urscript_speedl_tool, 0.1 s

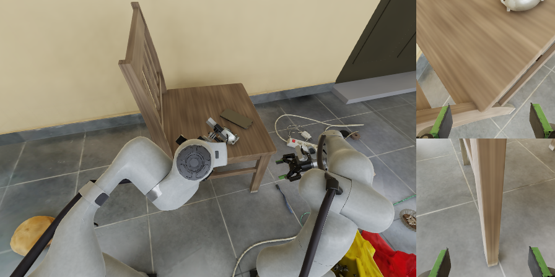R 386 904 588, -87 48 4, 4 0 100, 87. L -32 580 455, -3 74 67, 76 45 -46, 88. Camera 1146, 2 75 66, 100 -2 0

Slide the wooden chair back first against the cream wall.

speedl(in_tool([0.000, 0.000, 0.000, 0.00, 0.00, 0.00]), a=5) # right
rq_move(0) # right
speedl(in_tool([-0.071, -0.050, -0.038, 0.17, 0.16, -0.66]), a=5) # left
rq_move(0) # left
